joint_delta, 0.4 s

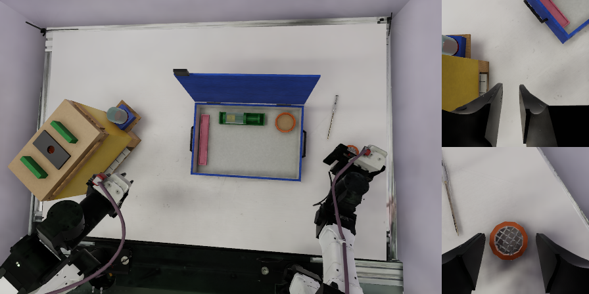R joints -18 91 30 32 7 4, 361 -455 34, 77 -40 -49, -46 -89 1, 66. L joints -37 66 64 -38 -5 9, 274 131 228, 67 -37 -65, -61 -77 -19, 21. Camera 327 -194 896, 5 13 -99, 4 -99 -13

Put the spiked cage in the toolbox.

R500500500500500500499 L531467476477527496499
